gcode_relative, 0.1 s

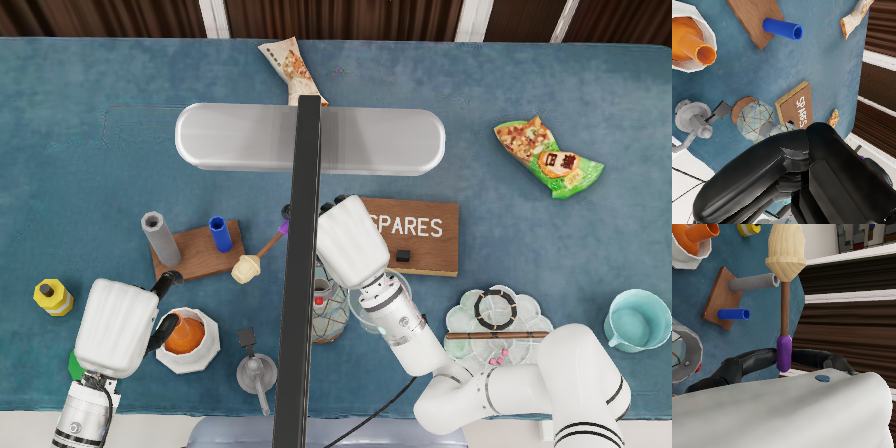R 435 45 281, 48 74 -47, 36 32 88, 13, tips 2 103 113, -13 117 145, -18 70 92, -34 75 80, -51 77 69. L 328 188 270, 51 -50 -70, 72 -21 66, 43, tips 0 93 124, 16 131 147, 20 69 88, 37 74 78, 53 77 69. Camera 7 -18 1209, 42 0 -91, 0 -100 0

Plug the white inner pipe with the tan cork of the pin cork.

T1 G91 G1 X-1.3 Y-1.5 Z1.2 A-1.8 B-2.3 C-0.2 S0.0
T2 G91 G1 X-3.5 Y10.9 Z-12.5 A-0.1 B2.3 C0.8 S51.7
T2 M100 (thumb) 0.2 -0.8 0.9
